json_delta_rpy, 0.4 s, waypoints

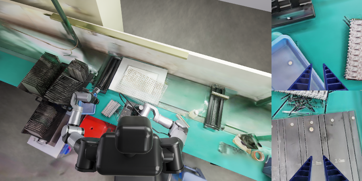R 320 11 59, 20 43 -88, 91 -42 0, 22. L 424 342 82, 24 -16 -96, -55 -84 0, 22. Camera 20 -39 1330, 38 1 -93, 1 -100 -1

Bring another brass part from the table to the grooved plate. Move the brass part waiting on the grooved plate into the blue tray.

{"right": {"position": {"x": -28.1, "y": -102.3, "z": 0.9}, "rotation": {"roll": -2.8, "pitch": 1.4, "yaw": -16.2}, "grip": 0.22}, "left": {"position": {"x": -51.4, "y": -149.3, "z": 2.6}, "rotation": {"roll": -0.1, "pitch": -0.2, "yaw": -6.5}}}
